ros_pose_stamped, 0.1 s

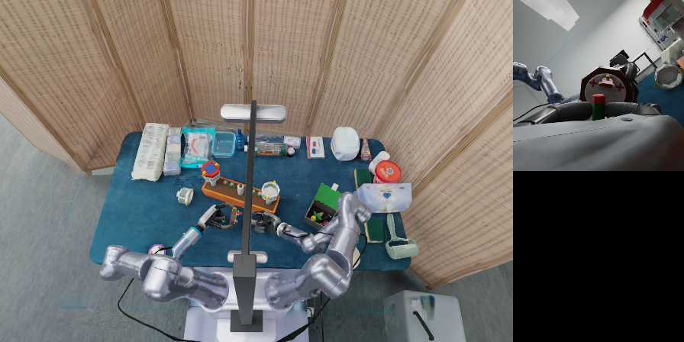R 303 7 136, 6 96 26, 76 12 -64, 13, tips -10 102 112, -23 123 133, -28 82 85, -45 82 78, -63 85 72. L 309 72 138, -5 -99 13, 99 -7 -10, 73, tips -1 79 135, 12 145 149, 16 84 79, 34 89 74, 51 88 66. Camera -188 -7 1331, 52 -1 -85, 2 -100 3
right_pose: {position: {x: 0.3034, y: 0.0074, z: 0.1359}, orientation: {x: -0.562, y: -0.231, z: -0.351, w: 0.713}}
right_gripper: {position: 0.0133}
right_thumb: {thumb_x: -0.0096, thumb_y: 0.1023, thumb_z: 0.1119}
right_index: {index_x: -0.0232, index_y: 0.1230, index_z: 0.1327}
right_middle: {middle_x: -0.0282, middle_y: 0.0815, middle_z: 0.0854}
right_ring: {ring_x: -0.0450, ring_y: 0.0823, ring_z: 0.0776}
right_little: {little_x: -0.0631, little_y: 0.0850, little_z: 0.0725}
left_pose: {position: {x: 0.3090, y: 0.0720, z: 0.1377}, orientation: {x: 0.455, y: 0.476, z: -0.572, w: 0.490}}
left_gripper: {position: 0.0731}
left_thumb: {thumb_x: -0.0014, thumb_y: 0.0792, thumb_z: 0.1354}
left_index: {index_x: 0.0118, index_y: 0.1454, index_z: 0.1491}
left_middle: {middle_x: 0.0162, middle_y: 0.0841, middle_z: 0.0791}
left_ring: {ring_x: 0.0341, ring_y: 0.0894, ring_z: 0.0735}
left_little: {little_x: 0.0514, little_y: 0.0876, little_z: 0.0664}

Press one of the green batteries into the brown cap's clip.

right_pose: {position: {x: 0.3046, y: 0.0140, z: 0.1347}, orientation: {x: -0.575, y: -0.148, z: -0.359, w: 0.720}}
right_gripper: {position: 0.0000}
right_thumb: {thumb_x: -0.0097, thumb_y: 0.1022, thumb_z: 0.1120}
right_middle: {middle_x: -0.0282, middle_y: 0.0816, middle_z: 0.0853}
left_pose: {position: {x: 0.3089, y: 0.0723, z: 0.1379}, orientation: {x: 0.454, y: 0.475, z: -0.572, w: 0.490}}
left_gripper: {position: 0.0269}
left_thumb: {thumb_x: -0.0014, thumb_y: 0.0785, thumb_z: 0.1360}
left_index: {index_x: 0.0118, index_y: 0.1450, index_z: 0.1491}
